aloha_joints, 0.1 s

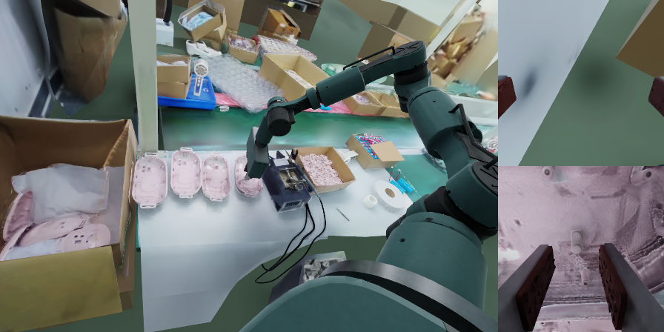R joints 19 31 136 98 79 -44 -3, 542 -528 44, 0 0 -100, -74 67 0, 27. L joints -84 -90 106 -104 20 45 -21, 511 397 -186, 55 -1 -84, -1 -100 0, 86. Base. Head -47 55. Camera 290 -37 641, 32 -62 -71, -68 -68 28
[-1.461, -1.577, 1.851, -1.820, 0.348, 0.778, -0.369, 1.00, 0.340, 0.549, 2.366, 1.705, 1.381, -0.761, -0.053, 0.31, 0.000, 0.000, 0.000, -0.823, 0.962]

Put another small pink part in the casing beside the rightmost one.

[-1.461, -1.577, 1.851, -1.820, 0.348, 0.778, -0.369, 1.00, 0.365, 0.539, 2.373, 1.720, 1.395, -0.788, -0.062, 0.31, 0.000, 0.000, 0.000, -0.822, 0.963]
